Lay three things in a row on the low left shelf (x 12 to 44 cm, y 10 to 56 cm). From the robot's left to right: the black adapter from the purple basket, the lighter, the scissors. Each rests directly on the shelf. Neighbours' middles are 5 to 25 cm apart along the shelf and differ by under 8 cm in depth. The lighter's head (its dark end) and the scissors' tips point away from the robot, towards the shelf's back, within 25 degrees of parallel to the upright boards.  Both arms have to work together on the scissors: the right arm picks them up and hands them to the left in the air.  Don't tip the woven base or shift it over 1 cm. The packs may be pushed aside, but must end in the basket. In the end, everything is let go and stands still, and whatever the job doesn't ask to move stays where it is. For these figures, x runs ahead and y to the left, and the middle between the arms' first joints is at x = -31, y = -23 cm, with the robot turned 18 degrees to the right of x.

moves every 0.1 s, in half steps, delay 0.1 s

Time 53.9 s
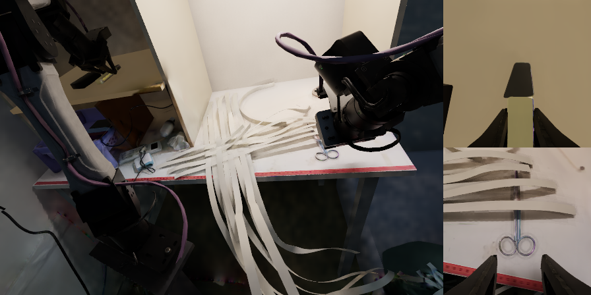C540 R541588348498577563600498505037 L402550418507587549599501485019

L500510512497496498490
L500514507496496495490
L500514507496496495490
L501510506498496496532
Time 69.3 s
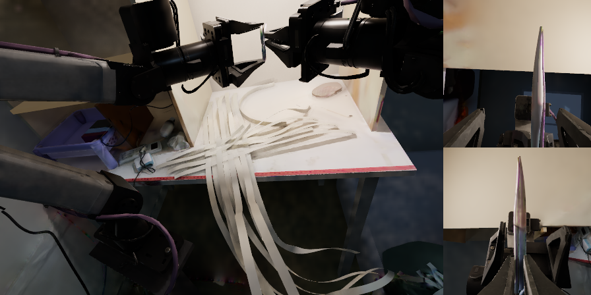C540 R512532355434501575501600499008 L512536362593509537507400505059

R499512502 L517476504509498487500
R499512502 L517476504509498487500
R499512502 L511474502509498489500
R499512502 L506472502509498489500
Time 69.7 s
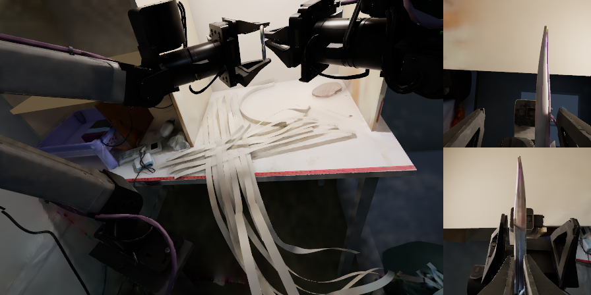C540 R512532355434501575501600499008 L515537363593507537505400506059

R500510500 L502472501511498490500
R500510500 L500472500510498492500
R500508500 L500476500510500492500
R500506500 L500476500509500494500
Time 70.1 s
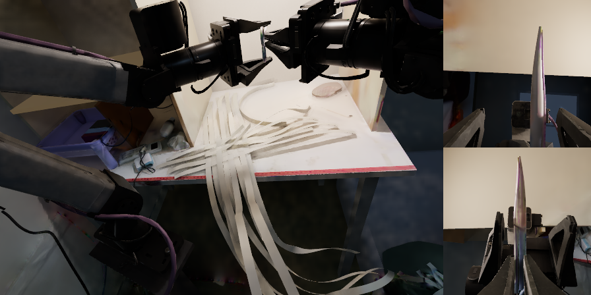C540 R512532355434502575501600498008 L515536363593506538504400505059

R500506500 L501478498507500493500
R500506500 L499484497505500496500
R500506500 L498490499
R500506500 L498494499
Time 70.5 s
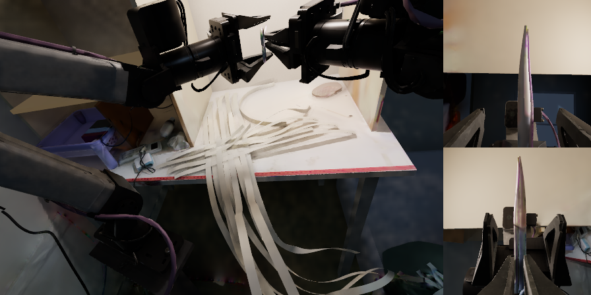C540 R512533355434502575502600498007 L515534363593502538502400502059

R500504500 L498496499
R500504500 L498496499
R500504500
R500504500 L498496499
R500504500
R500504500
